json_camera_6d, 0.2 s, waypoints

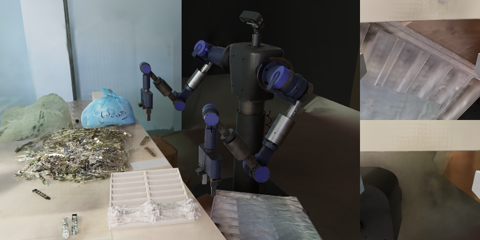R -213 -23 2343, -2 95 32, -33 -31 89, 89. L 121 281 1523, 0 93 37, -31 -35 88, 90. Camera 879, 0 -94 -34
{"right": {"position": [-0.213, -0.023, 2.343], "rotation": [-0.944, 0.090, -0.319, -0.331, -0.310, 0.891], "gripper": 0.089}, "left": {"position": [0.121, 0.281, 1.523], "rotation": [-0.952, 0.110, -0.287, -0.307, -0.352, 0.884], "gripper": 0.090}}

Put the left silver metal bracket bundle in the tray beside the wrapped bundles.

{"right": {"position": [-0.213, -0.023, 2.343], "rotation": [-0.944, 0.090, -0.319, -0.331, -0.310, 0.891], "gripper": 0.089}, "left": {"position": [0.115, 0.281, 1.527], "rotation": [-0.957, 0.104, -0.272, -0.291, -0.360, 0.886], "gripper": 0.090}}
